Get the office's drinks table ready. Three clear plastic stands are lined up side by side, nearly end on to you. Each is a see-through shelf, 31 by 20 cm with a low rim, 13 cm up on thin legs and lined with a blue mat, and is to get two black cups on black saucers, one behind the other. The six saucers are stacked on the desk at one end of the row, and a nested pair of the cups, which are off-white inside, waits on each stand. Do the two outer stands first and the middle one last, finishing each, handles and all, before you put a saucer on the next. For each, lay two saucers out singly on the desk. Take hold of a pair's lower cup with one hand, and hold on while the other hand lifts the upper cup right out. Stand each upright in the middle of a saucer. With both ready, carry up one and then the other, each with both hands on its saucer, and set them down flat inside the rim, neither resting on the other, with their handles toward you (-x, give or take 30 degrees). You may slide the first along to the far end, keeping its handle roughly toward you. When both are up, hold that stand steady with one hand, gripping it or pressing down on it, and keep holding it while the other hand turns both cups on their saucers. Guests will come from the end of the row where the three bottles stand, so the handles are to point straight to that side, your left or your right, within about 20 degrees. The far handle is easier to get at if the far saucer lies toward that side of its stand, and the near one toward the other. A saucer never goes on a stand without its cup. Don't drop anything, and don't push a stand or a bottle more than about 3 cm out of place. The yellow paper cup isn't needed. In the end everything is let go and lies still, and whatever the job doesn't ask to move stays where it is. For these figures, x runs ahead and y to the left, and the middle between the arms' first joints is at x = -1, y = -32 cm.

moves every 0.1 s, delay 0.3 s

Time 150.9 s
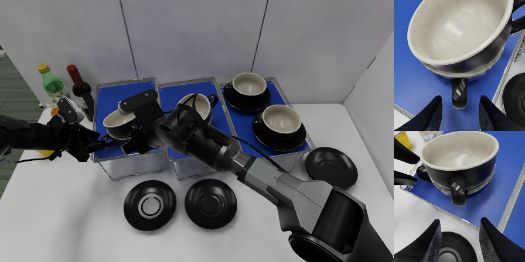C552 R463622343456576548578507562036 L433639350555571544562501422035

R493495509505498497500
R495495508504499498500
R496495506504499498500
R498496505503500499500
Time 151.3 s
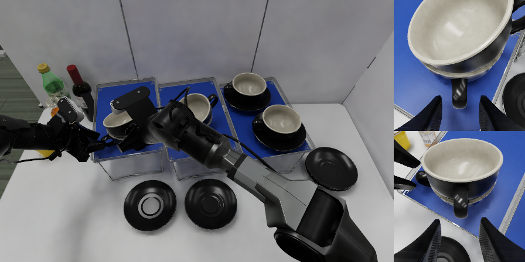C552 R460622345457576549576501565036 L433639350555571544562501422035

R499496504
R499496504
R499496504
R499495504
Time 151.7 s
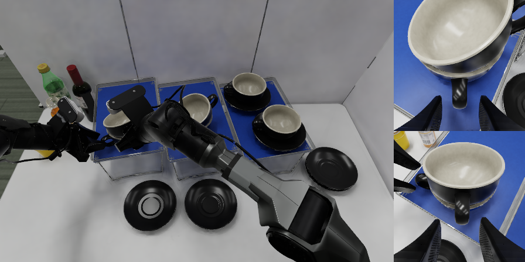C552 R459622346458576550575499566036 L433639350555571544562501422035

R500496503
R500498502
hold
hold
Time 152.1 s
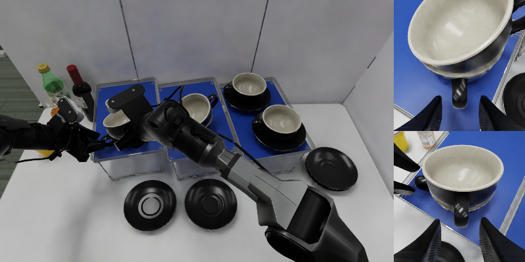C552 R459621347458575551575498566036 L433639350555571544562501422035

hold
hold
L501503502
R499501501 L503506503
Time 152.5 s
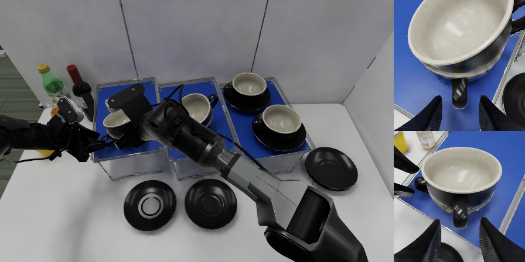C552 R459621347458575551575497566036 L433639350555571544562501422035

R497504503500501500500 L506511506500499500500
R496508505500502499500 L507514509
R494512507 L509514509
R492515509499502499500 L509514507
R493513507 L506510504
R496510505 L504507501
